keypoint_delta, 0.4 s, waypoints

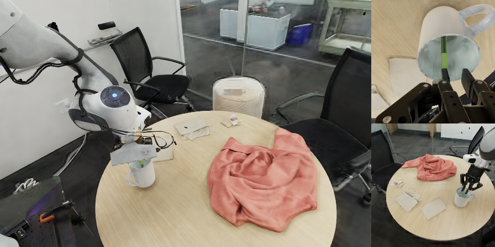R -235 593 615, -10 93 34, -98 -2 -22, 23. Camera 745, -5 60 80, 100 9 0

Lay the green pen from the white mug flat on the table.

R500548518503500496511502498
